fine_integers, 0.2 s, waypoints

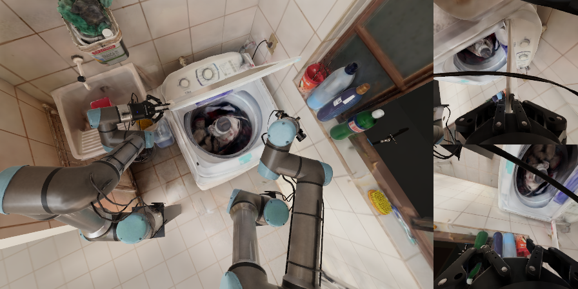R 360 -397 218, 35 -53 -78, 84 55 0, 79. L 524 141 119, 28 -89 -37, 87 7 48, 15. Camera 102 -8 993, 24 -7 -97, -10 -99 5
35991,-39698,21751,11947,22054,-4180,7909,52376,14140,11943,15576,12165,-4738,1517

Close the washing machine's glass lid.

34732,-42657,27893,11449,22104,-4201,7885,48254,12753,9155,16124,11089,-3038,1485
